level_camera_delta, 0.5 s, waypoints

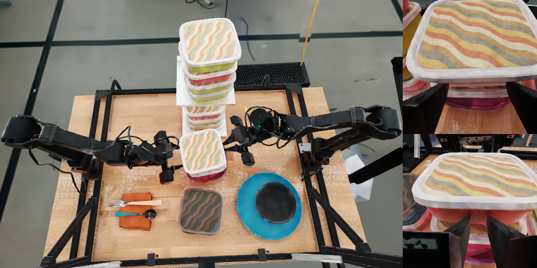R 89 810 283, -84 52 -18, -20 3 98, 17. L -75 824 250, 83 52 19, 21 3 -98, 65. Camera 968, 0 92 38, 100 0 0

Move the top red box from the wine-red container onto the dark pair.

R498497476500500503499 L501495480500500496501
